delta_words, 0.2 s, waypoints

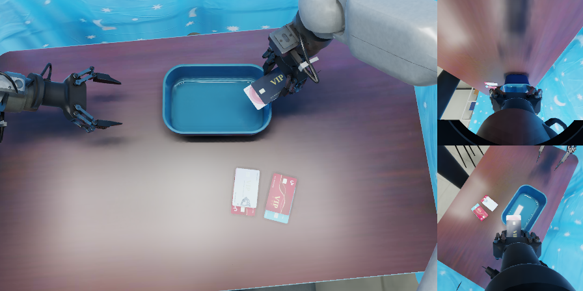R 115 1081 364, -18 98 -12, -56 0 83, 53. L -209 1099 327, 79 62 5, -7 0 100, 88. Camera 1222, 0 98 21, 100 0 0

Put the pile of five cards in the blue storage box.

R left 45 down 13 near 7 ccw 2 close 10 L right 1 tipaway 0 open 1
